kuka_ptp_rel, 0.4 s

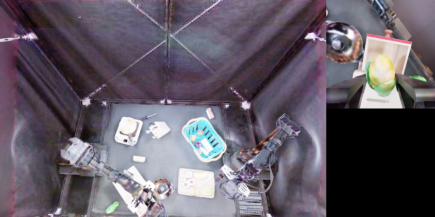R joints 42 -43 37 -2 61 2, -170 -273 271, -37 43 -82, -76 -65 -1, 62. L joints -28 11 -3 -5 78 10, -215 110 184, -11 -1 -99, -78 62 8, 39. Camera -232 11 1256, 44 1 -90, 3 -100 0

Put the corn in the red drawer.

R: GRIP(62.8)
L: PTP_REL {A1 -3.19, A2 0.48, A3 5.95, A4 1.61, A5 -8.39, A6 3.56}
L: GRIP(0.0)
